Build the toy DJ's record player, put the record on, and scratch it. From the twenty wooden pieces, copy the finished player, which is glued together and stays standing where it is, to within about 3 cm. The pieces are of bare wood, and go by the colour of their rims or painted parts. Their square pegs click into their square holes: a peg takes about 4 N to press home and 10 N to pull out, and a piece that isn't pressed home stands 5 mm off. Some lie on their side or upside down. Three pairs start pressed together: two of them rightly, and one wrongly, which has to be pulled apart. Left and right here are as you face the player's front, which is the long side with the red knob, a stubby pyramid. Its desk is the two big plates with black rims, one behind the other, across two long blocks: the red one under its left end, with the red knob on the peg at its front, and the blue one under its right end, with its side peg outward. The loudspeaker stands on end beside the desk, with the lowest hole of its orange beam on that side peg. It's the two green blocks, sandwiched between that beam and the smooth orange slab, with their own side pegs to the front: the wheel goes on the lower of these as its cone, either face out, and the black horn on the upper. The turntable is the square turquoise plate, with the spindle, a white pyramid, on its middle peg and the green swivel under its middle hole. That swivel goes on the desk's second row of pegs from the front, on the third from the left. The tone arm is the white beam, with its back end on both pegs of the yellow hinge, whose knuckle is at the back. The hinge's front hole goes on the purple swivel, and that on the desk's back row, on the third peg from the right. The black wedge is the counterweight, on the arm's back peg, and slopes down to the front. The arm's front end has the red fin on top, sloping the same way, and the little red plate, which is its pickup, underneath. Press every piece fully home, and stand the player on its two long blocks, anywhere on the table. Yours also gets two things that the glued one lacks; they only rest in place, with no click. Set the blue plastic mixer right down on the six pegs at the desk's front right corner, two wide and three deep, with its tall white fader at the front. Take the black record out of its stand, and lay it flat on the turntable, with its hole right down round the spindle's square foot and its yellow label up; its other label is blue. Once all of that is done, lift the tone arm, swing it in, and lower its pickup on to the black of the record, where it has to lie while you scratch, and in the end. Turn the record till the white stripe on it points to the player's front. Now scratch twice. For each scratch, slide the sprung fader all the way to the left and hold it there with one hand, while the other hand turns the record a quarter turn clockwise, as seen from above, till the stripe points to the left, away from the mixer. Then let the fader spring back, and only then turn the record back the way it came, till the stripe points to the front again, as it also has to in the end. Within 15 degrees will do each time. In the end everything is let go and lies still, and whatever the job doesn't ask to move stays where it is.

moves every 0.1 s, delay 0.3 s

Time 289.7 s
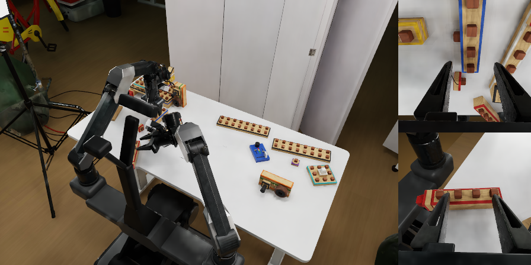C544 R438739486408538514515501599054 L446744540500600500583500445057

R539487500498514493500 L500506499
R538488497498513493500 L500502499
R538488495498513494500
R538489494498513494500 L501497500
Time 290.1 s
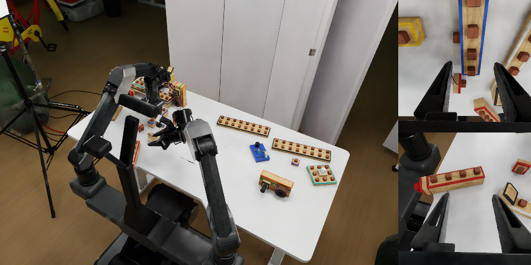C544 R452736486417548528533501594054 L445747539500600499583500445057

R538491492498513494500 L501498500
R538492491498513494500 L501498500
R538494490498512494500 L501498500
R538495490498513494500
